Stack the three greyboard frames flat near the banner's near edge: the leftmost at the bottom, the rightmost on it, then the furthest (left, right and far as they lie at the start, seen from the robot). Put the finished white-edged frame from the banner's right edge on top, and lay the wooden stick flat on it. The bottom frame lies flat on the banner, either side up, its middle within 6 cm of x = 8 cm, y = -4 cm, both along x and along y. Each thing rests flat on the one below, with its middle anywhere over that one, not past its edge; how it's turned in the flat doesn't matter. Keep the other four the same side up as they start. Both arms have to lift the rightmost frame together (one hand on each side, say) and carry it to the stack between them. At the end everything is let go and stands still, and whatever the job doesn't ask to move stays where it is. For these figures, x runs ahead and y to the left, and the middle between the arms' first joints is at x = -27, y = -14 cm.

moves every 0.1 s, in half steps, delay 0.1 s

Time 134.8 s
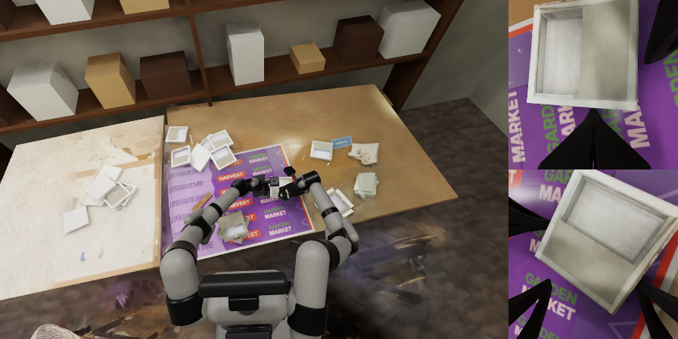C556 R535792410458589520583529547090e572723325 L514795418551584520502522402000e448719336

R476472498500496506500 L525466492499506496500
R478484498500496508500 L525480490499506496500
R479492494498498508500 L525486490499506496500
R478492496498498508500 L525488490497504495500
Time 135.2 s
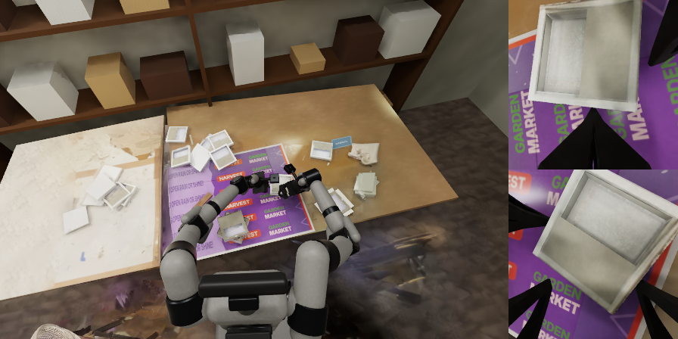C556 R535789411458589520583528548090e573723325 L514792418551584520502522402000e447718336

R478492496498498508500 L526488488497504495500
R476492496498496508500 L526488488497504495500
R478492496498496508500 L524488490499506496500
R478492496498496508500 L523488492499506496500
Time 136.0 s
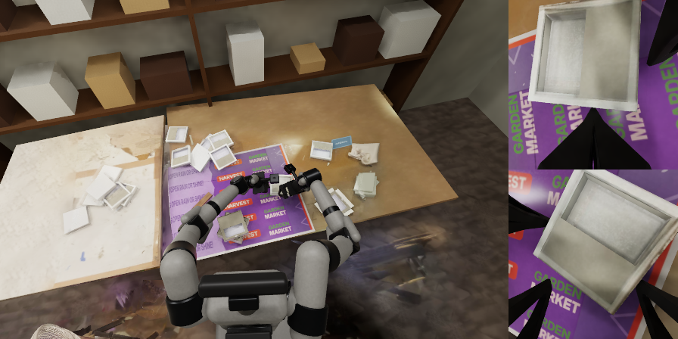C556 R535788411458589520583529547090e573722326 L514792418551584519502521402000e446718336

R480494499498496506500 L523490492
R478496496498496506500 L522490494
R478496496498498506500 L522488494
R478496496 L522488494
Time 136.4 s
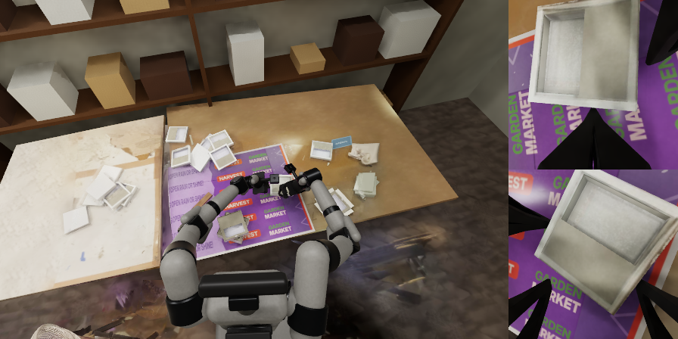C556 R535789410458589519583529547090e573722325 L514792418551584519502521402000e446718335

R478496496 L522488494
R470492490501496504500 L512486487
R462488481501494504500 L504482478499500496500
R444484468500490508500 L487480465501496498500
R435486455498488508500 L477474456501494496500
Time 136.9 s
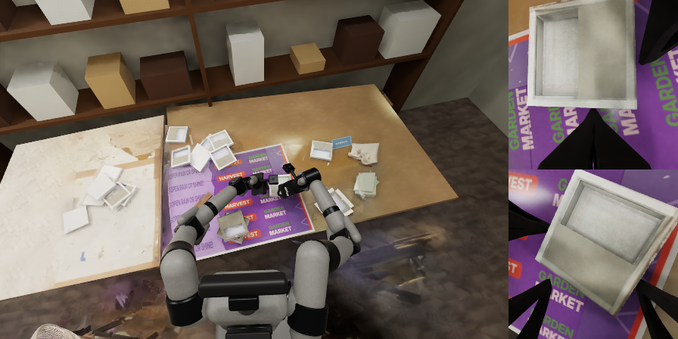C556 R532786409458589520582528550090e574724324 L511790414551584519504520402000e439717334

R429482448496488507500 L468472450501494496500
R426480445496488507500 L466470451501492496500
R443490459496490507500e504504493 L484478467
R441492459498490508500e504502495 L482480468503496497500
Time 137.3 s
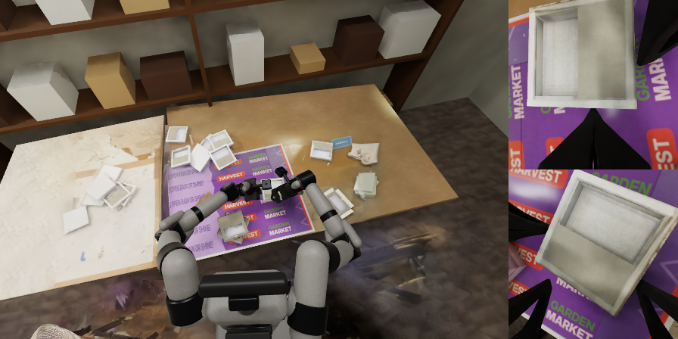C556 R523783401457589517579528554090e574726322 L502787406549584522509520402000e426716328

R438486452498488506500 L479474455503494497500
R448482463498490506500 L488478461
R441488457496488507500 L482484460499496496500
R435484449496488507500 L476480452499494496500
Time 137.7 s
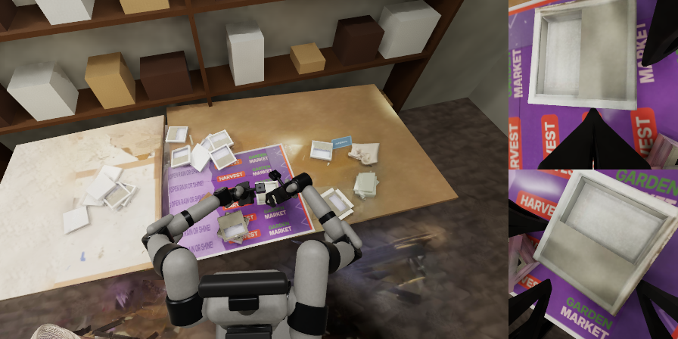C556 R517781396457589515577527557090e575727321 L496783399548584525514521403000e417714324

R439486457497490510500e500500500 L481484462
R437490456497490510500e502494501 L477488463501496498500
R437490450496488505500 L478482452502494494500
R445484464498488506500 L490484460
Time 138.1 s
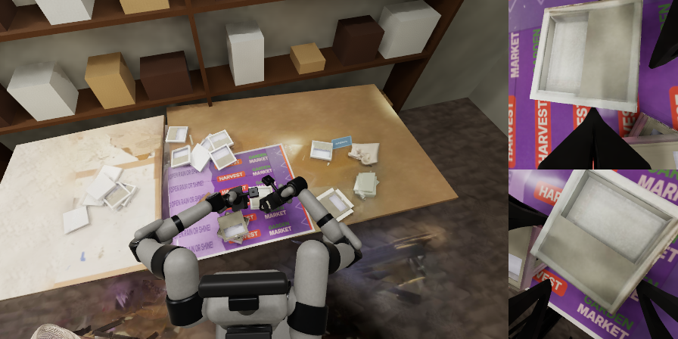C556 R510779388457589513574528561090e574728320 L488781392547583528519522404000e410711318

R438488460498488508500 L480496459499496498500
R431496448496486507500 L472496449501494498500
R438496454495488509500e497496503 L480498459
R437498450495488509500e501492504 L478500461499494498500
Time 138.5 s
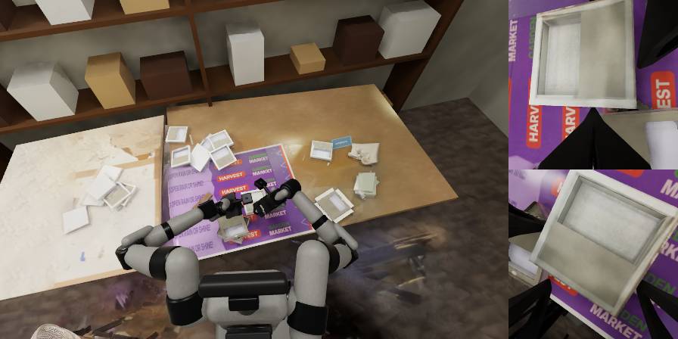C556 R502780382455589510570528565091e572730320 L480782384544585530523521405000e403708311

R437496450498488508500 L479492457502494494500
R444490462500490508500 L487492463502498494500
R439492458497490510500 L479498461499496496500
R433496449498488508500e489496509 L476494452502494494500
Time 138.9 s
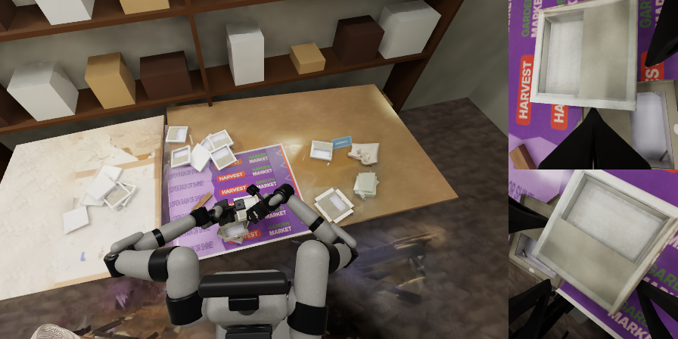C556 R495779377455589509567527569091e572729320 L474782377544584532528521406000e398704305

R440498453496490507500e497484512 L481496464
R444494454494490509500 L484494467501496496500
R448492461498490506500 L492486467504496493500
R445494460498490506500 L486488469504496495500
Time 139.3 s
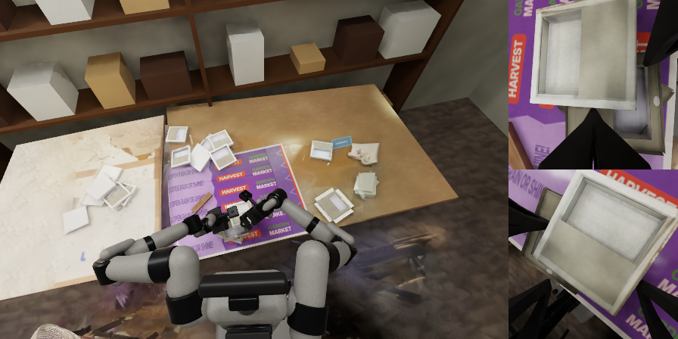C556 R488780370455589506564528572091e571726323 L466782369542584534533521408000e394699299

R447496459496490507500e503440534 L486496474
R459494468496494505500e502440532 L499490479504498493500
R465490478498494506500 L509488484504500493500
R466490480498494506500e492484512 L510490486504500493500
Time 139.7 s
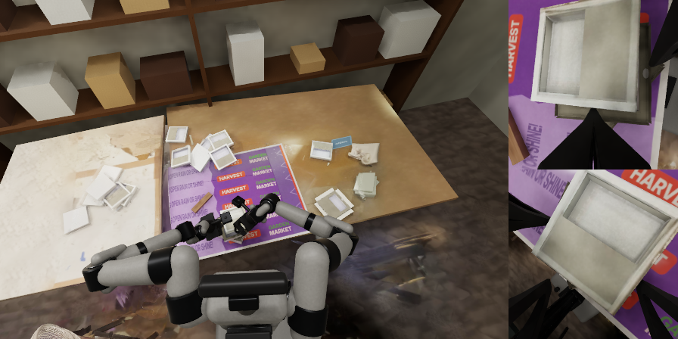C556 R482781365454589503560528574091e571718327 L460784364540585535536521409000e392695295

R468498479498496506500 L509496488502500494500
R470500481498496508500 L511498491e501488502
R471498486498496508500 L514496495504502495500e503488505
R471498484498496508500 L511494505505500495500
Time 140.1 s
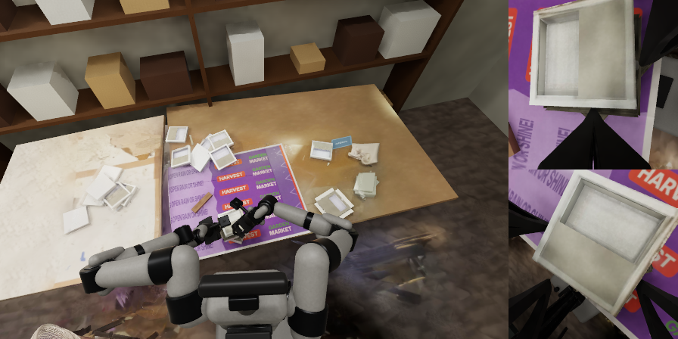C556 R480782363454589503559528575091e570716328 L460787359541585533537518409000e392694293

R476500483496496505500 L508488515507500498500
R479506480496496505500e493484511 L509492513505500497500
R481508480496496505500e493480511 L511496511505502497500
R480502482494496507500 L513496512505502497500
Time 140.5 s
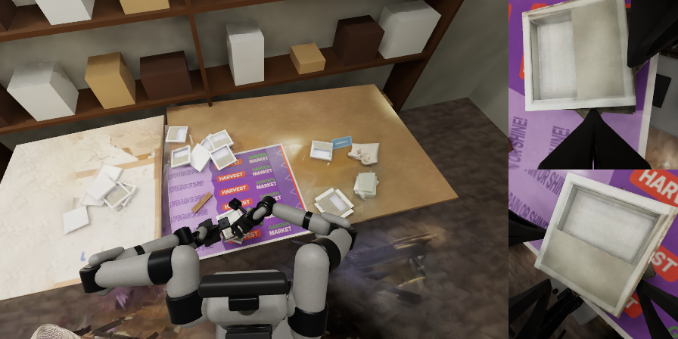C556 R479784363454589504559527576091e569715329 L459787359541585534537519409000e392693293

R481498485494496507500 L513494512505502495500
R482498483495498505500 L513492512505502495500
R480498482496498505500 L513492512505502497500
R480498482496496505500 L513492512
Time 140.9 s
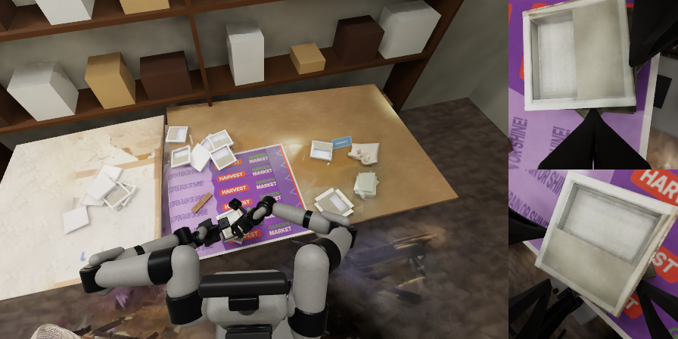C556 R479784364454589504559528576091e569713330 L459787359541584534538519409000e392693293

R480498482496496505500 L513492512
R482498483496496505500 L513492512
R480498482496496505500 L513492512
R482498483496496505500 L513492512
R482498483496496505500 L513492512
R480498482496496505500 L513492512
R480498482495496505500 L513492512
R482498483495496505500 L513492512
R481498480496496505500 L513492512
R482498483496496505500 L513492512
R480498482496496505500 L513492512
R484498483496496505500 L509492511
R488498484496496507500 L508492510
R494498486496496505500 L502492507
R499498489495498505500e505478504 L495492505
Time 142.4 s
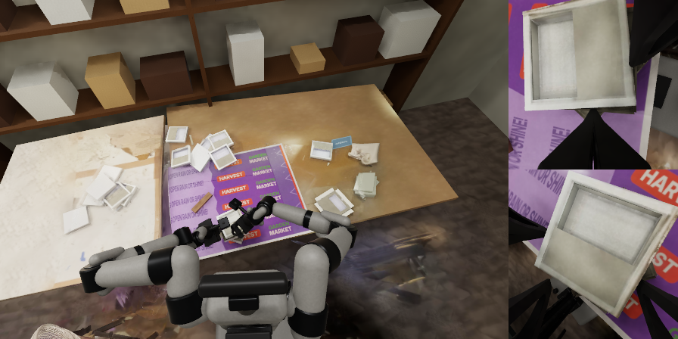C556 R480784364453588503559528576091e570712330 L459787359541584534538519409000e392693293

R506496491495498505500e507472504 L487490501
R514496495 L480490499
R523482506 L474476495
R530470510 L467466493
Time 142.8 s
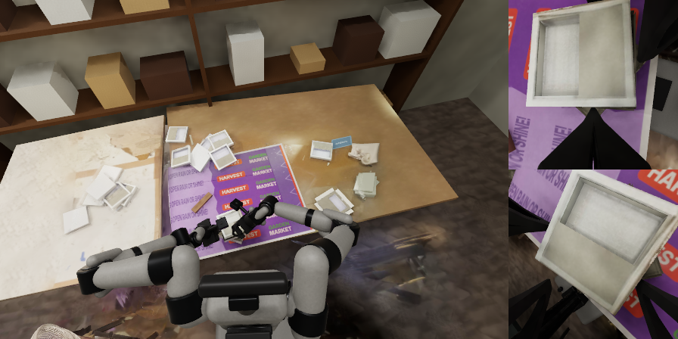C556 R480782361450587499556533576090e571708330 L458785359544582535537519409000e391690291

R535454516 L462456502498496506514
R542450520504502495500e523436498 L459456507496492507507
R552464521504502495500e527434493 L457478530491488512519
R559478520505502495500 L449502550483482516513
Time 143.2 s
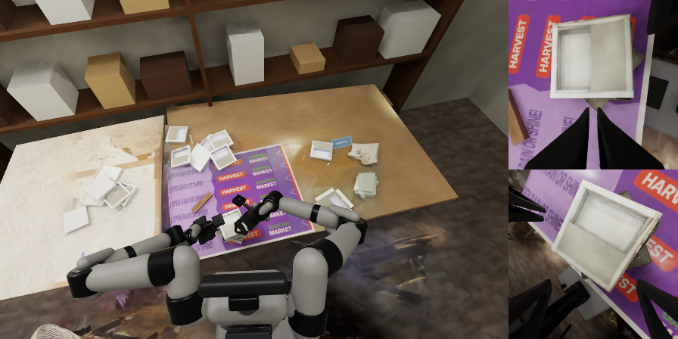C556 R485773363450586499555533576090e575700329 L454777360541584534540517410012e391685291

R563492519503504497500 L451516565481478516528e514518549
R564500515 L462522564481478516520e520526557
R550502516504502495500 L473514546488486513511
R547500517505502495500 L475512547487486509519
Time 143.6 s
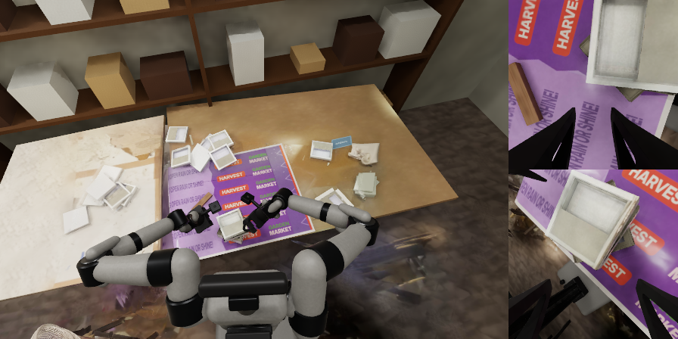C556 R494772364450587498556534575090e580694326 L448780372529591529550511414038e394688299

R552496516 L462520554482480514518
R547498517 L462516548488482513510
R553500519504504495500 L479514546487484509507
R554498517 L465522553482480512507
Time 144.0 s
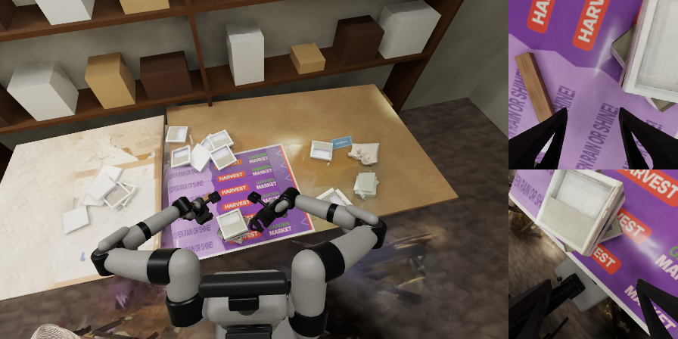C556 R500772364450587497555534576090e583691323 L443785380520596521558506419058e398694307

R547498517 L467514545487484511500
R549498519505504497500 L475508547489484511500
R549494518 L463516552484480514500
R549496518503504497500 L465514546488484513500
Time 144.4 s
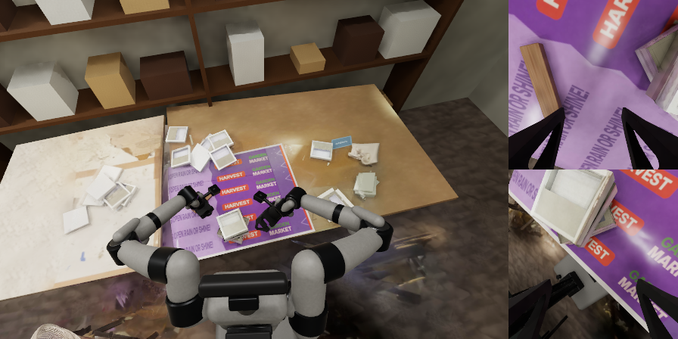C556 R507771365449586497555535576090e586688320 L438789389511599512568501427062e405699316

R547496519504504495500 L477506539489488509500
R539498517 L472508534489486509500
R539498517505502495500 L470506535491486510500
R535498518505502497500 L476504527494490509500
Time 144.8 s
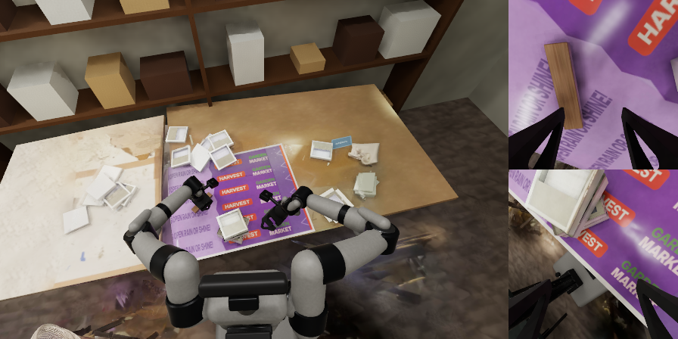C556 R512771365450587497556534576090e588686318 L435792396506600506573500432062e413701324

R531498515 L478502521494492507500
R529498514503504497500 L477500516494492507500
R527498516504504495500 L475498514496492507500
R523498515505502497500 L480498513496492505500
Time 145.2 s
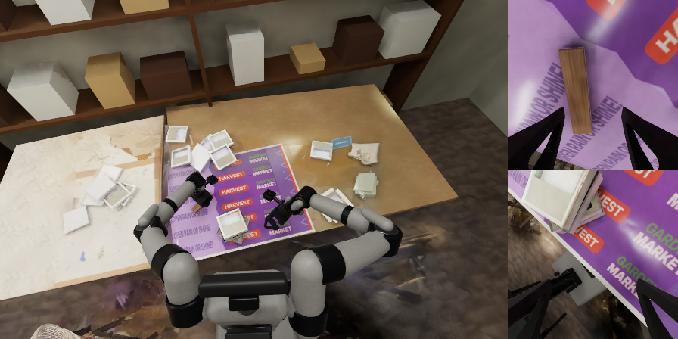C556 R514771366450586498556534576090e589685316 L434793400503600503575499434062e418702328

R524498513 L479500509496494505500
R525500513504504495500 L479500509496494505500
R524500513504504495500 L479498509496494505500
R522500512 L479498509496494505500
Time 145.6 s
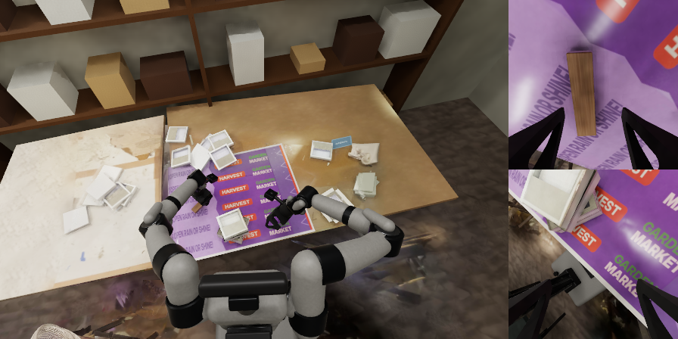C556 R515770366450586498556534576090e589684316 L433794401502600500576499436062e421702331

R522500512 L481496507499494504500
R520500512 L482496504
R518500511 L482496499
R518500511 L480498499
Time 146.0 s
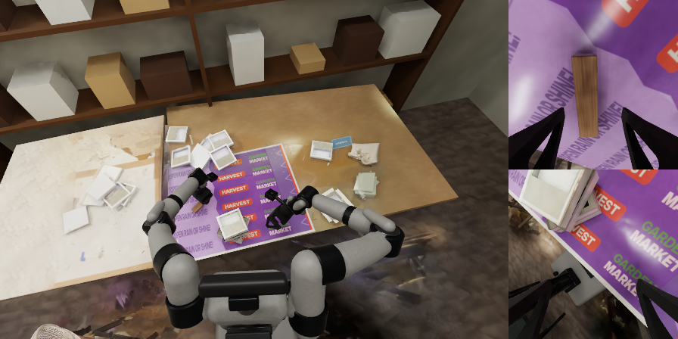C556 R516770366450586498556534576090e589684316 L433793402502600500577499436062e423702332

R518500511 L480498499
R514500510 L480498499
R509500506 L482498497
R505500504 L488498499
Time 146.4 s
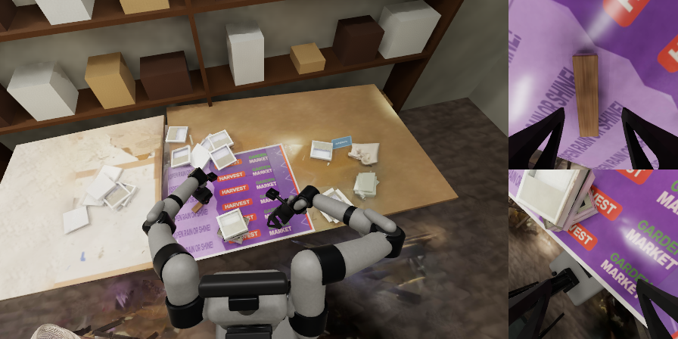C556 R517770367451587499557533576090e590684315 L433793402502600500578499437062e423702332

L490498499
L492498500
L494498500
hold
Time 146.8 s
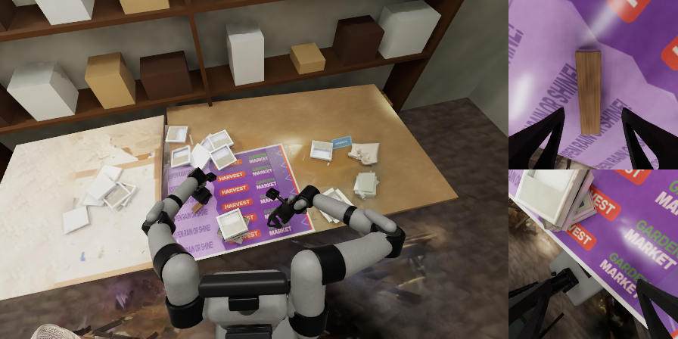C556 R517770367451587500557533576090e590684315 L431793402501600500578499437062e423702332

hold
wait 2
L498510499
L496520499
L498532499
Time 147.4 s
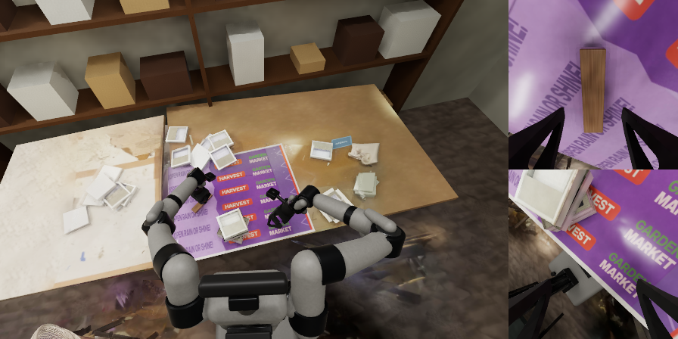C556 R518770368451587500557532576090e590684315 L429793403499600500579501438062e423703332

L505544497
L514544495499502498493
L513536497499502498493
L515524500501502498482
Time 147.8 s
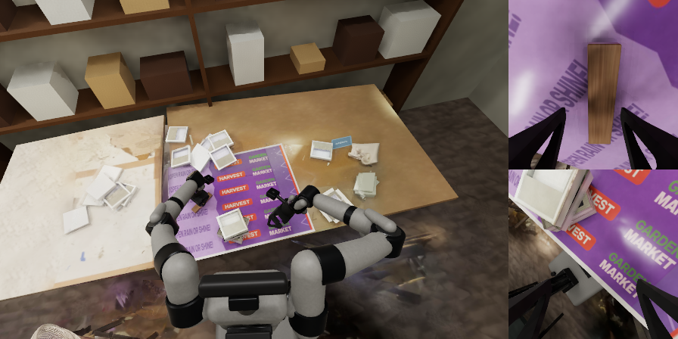C556 R518770368451587500557532576090e590684315 L428800402499600500579501439055e425705332

L515518500501502498487
L513512499501502498478
L510508501501502498485
L508506502501502498492
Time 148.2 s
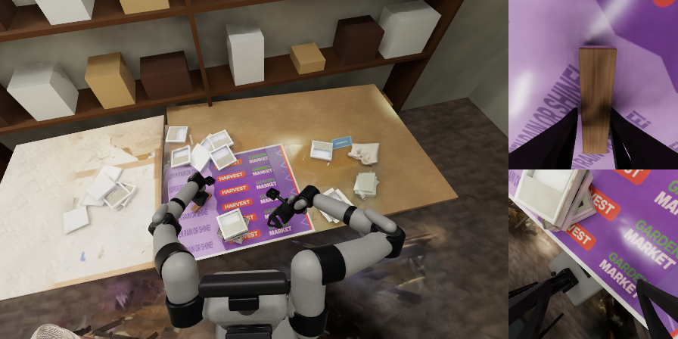C556 R518770368451587500557532576090e590684315 L428802402499600499579500439028e426706333

L508506502
L510506501
L511504499
L511504499501502498492
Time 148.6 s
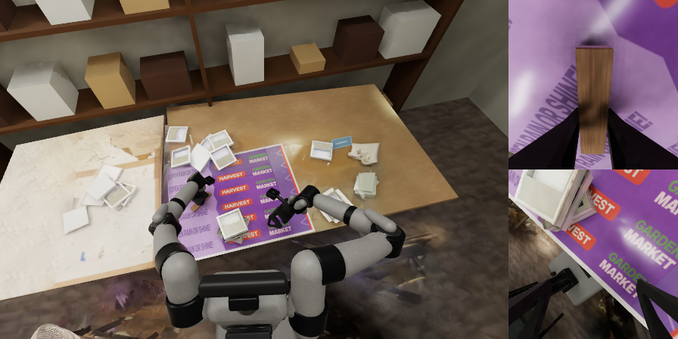C556 R518770368451587500557532576090e590684315 L428802403499600500579501439028e426706333

L509504498501502498492
L506488500501502498493
L505476497
L501452498
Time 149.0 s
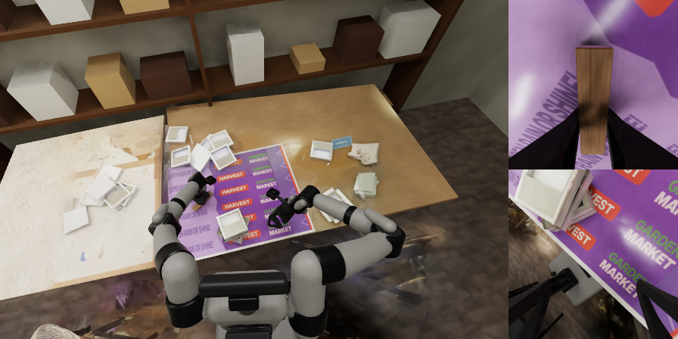C556 R518770368451587500557532576090e590684315 L432801402502600500577499437027e425705332

L487432501
L486434505
L491448504
L493474496
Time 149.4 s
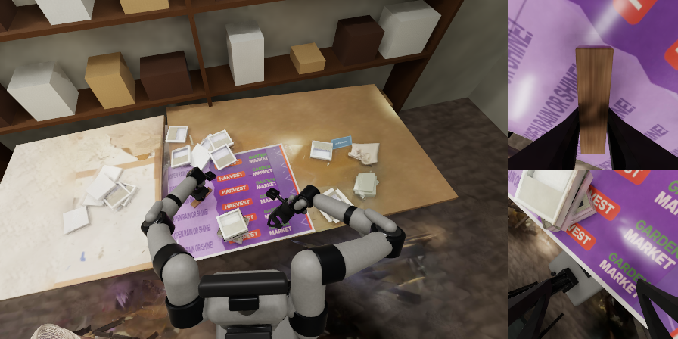C556 R518770368451587500557532576090e590684315 L430790404500600502578501437027e422701331

L496490493
L498496493
L497496495
L497496495
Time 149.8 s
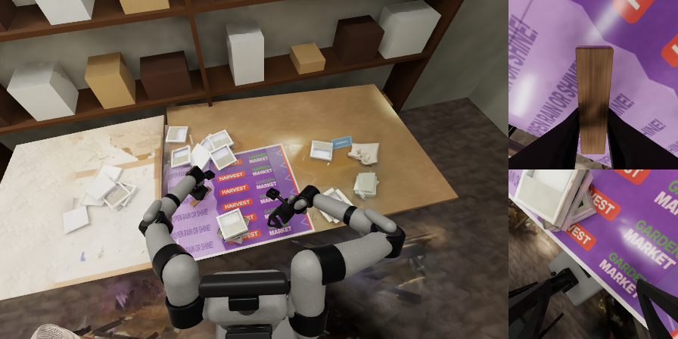C556 R518770368451587500557532576090e590684315 L430790403500600501578500437027e421700331

L497496495
L499496498
L498496499
hold
hold
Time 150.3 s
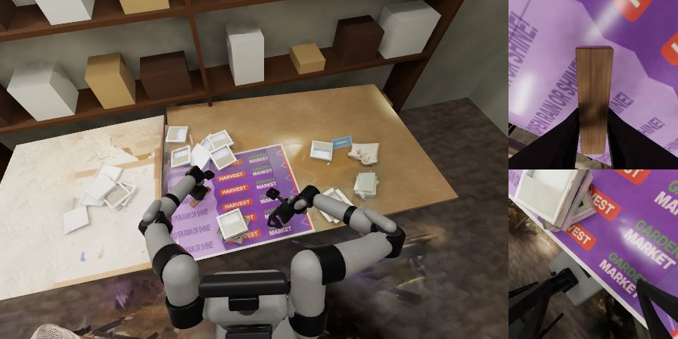C556 R518770368451587500557532576090e590684315 L430789403500600500578500438027e421699331

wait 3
L511490491
L519480482
L530468475
L534458468
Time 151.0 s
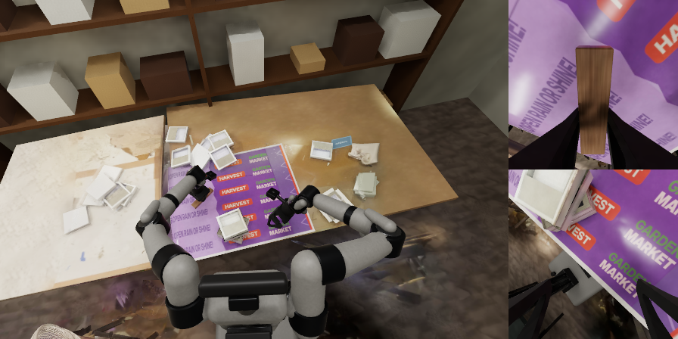C556 R518770368451587500557532576090e590684315 L435785399502600499578498438027e418699329

L542464462
L543472462
L532490465
L533502463e492516492
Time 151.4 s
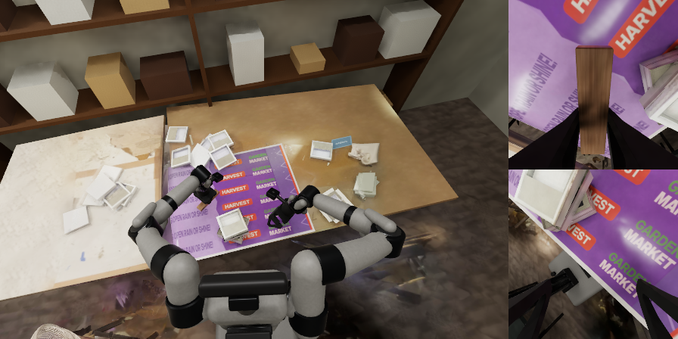C556 R518770368451587500557532576090e590684315 L444778391501600500578499437027e414700326

L541504457e494528490
L539500465
L543508462
L547510457
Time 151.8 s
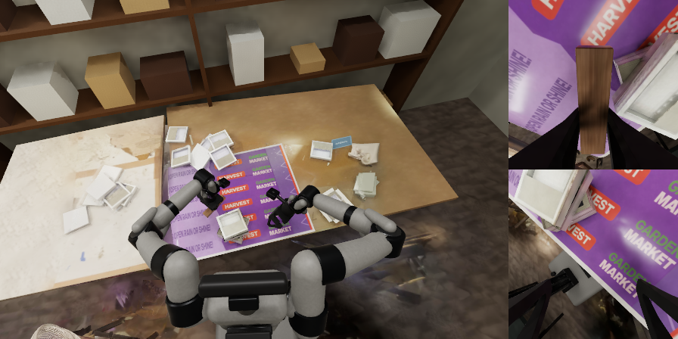C556 R518770368451587500557532576090e590684315 L451778384499600500579501438027e414702325

L553512458e513406520
L547508463e534336534
L525480490509494506490e549336532
L531472500512494503490e556382523
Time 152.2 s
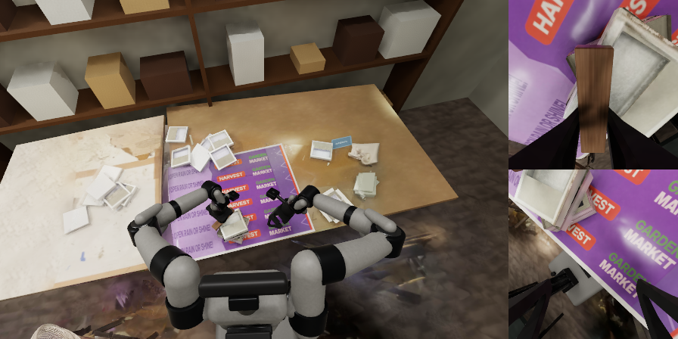C556 R518770368451587500557532576090e590684315 L460782371500600496579497438027e417692327

L530480510510500501490
L525492507506500500490
L522502496
L521506491e535470509
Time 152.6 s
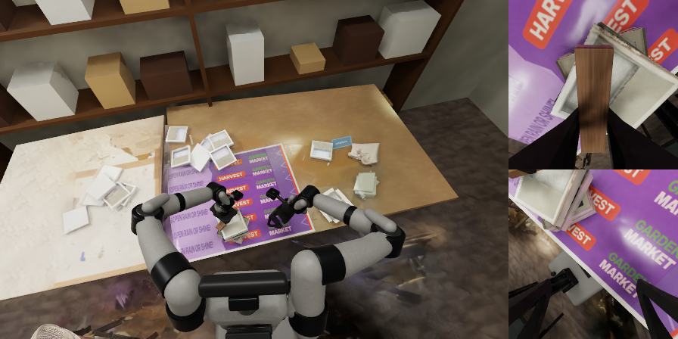C556 R518770368451587500557532576090e590684315 L466781368501600498579498439027e423679329

L521502498e535472509
L517496507
L515500506
L511506505
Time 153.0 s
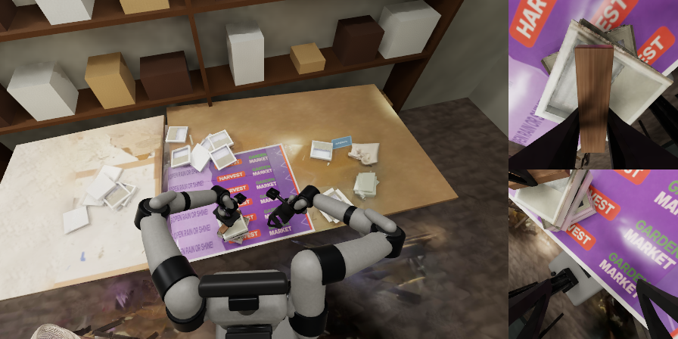C556 R518770368451587500557532576090e590684315 L469781367501600499579499439027e428675330

L510510503e531482508
L506510502e537476508
L508502508
L510500515
